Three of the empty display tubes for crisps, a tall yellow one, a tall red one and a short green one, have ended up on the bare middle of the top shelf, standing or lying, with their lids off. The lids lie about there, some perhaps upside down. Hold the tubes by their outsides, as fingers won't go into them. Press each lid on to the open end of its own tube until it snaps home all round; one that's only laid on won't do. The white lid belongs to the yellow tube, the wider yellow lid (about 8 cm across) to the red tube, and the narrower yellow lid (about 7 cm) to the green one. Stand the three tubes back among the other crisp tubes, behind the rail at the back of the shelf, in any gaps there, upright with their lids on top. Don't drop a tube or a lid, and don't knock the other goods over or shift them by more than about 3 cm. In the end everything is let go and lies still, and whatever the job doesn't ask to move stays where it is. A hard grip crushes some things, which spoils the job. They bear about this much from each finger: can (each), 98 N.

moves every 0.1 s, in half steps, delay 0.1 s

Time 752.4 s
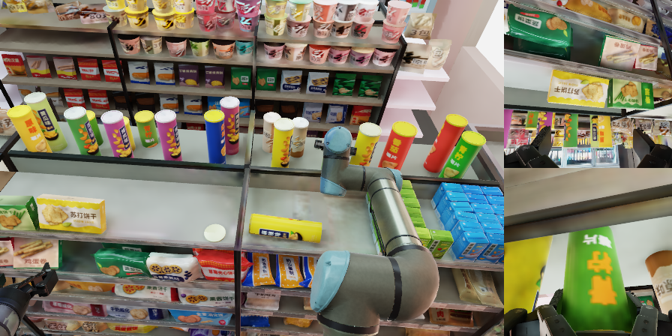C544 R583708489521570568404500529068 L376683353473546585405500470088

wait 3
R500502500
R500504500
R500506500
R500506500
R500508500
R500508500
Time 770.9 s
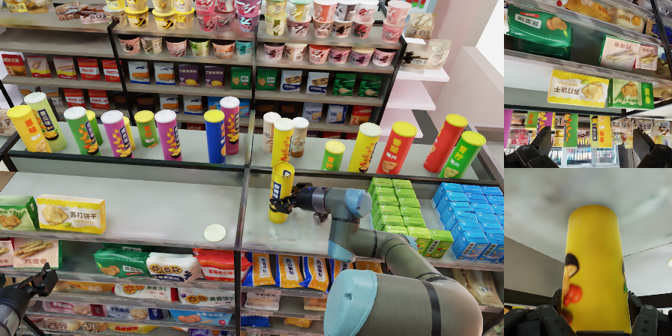C544 R528714441437554556434500425068 L376683353473546585405500470088

hold
R500500500500500500520
R500500500500500500520
R500500500500500500520
R500500500500500500513
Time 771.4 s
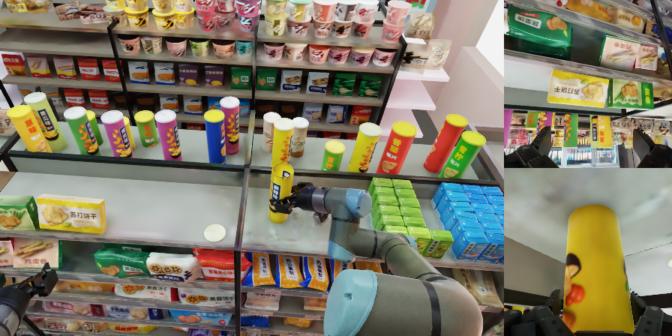C544 R528714441437554556434500425081 L376683353473546585405500470088

hold
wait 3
R519478484
R557432445
R588390406
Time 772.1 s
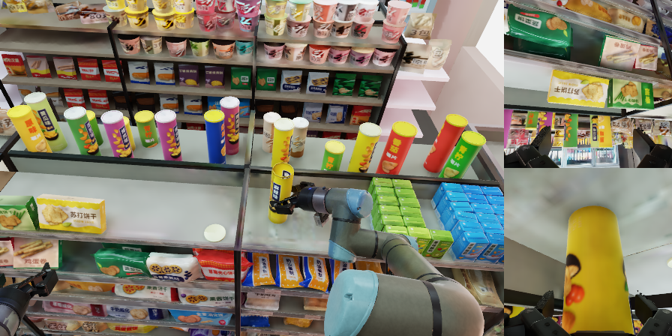C544 R532711438437554556434500425087 L376683353473546585405500470088

R578394407
R540442448
R511482485
hold
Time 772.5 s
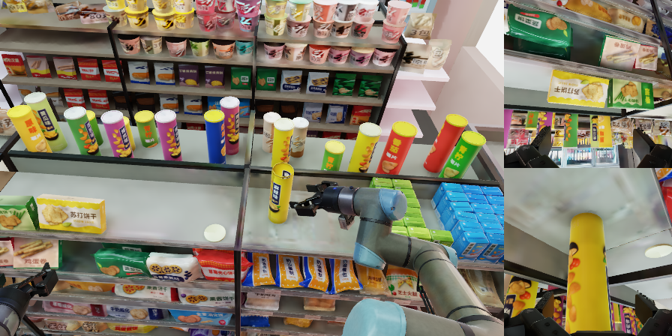C544 R542698427437554556434500425087 L376683353473546585405500470088

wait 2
R491496491496502500500
R473490466486508499500
R448486430472518496500
R431482396463526495500
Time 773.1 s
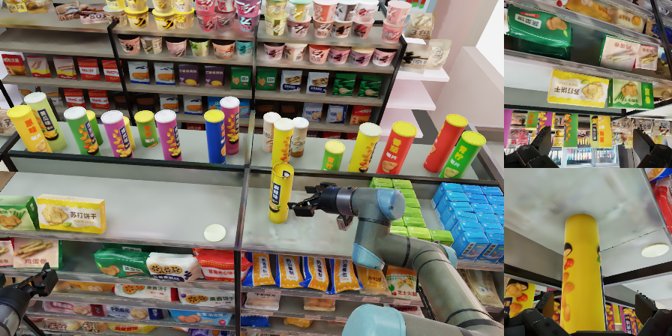C544 R539697423439557555431496427087 L376683353473546585405500470088

R426482370459532493500
R435486357461534491500
R450490360465534491500
R466494381473530492500
